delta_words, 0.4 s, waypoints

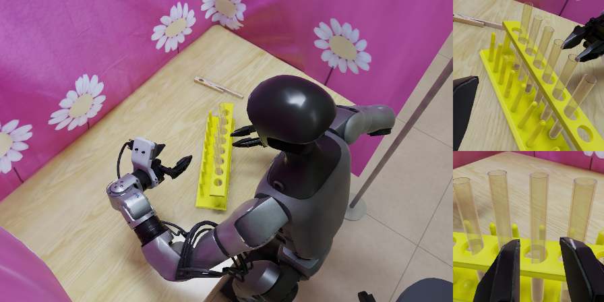R 38 898 573, -97 18 -14, -13 8 99, 24. L -109 833 492, 59 26 76, 80 -28 -53, 81. Camera 1027, 1 86 51, 100 -2 0

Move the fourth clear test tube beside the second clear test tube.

R left 50 down 8 near 7 tipaway 1 cw 5 tipleft 4 close 1 L right 0 tipaway 0 open 1
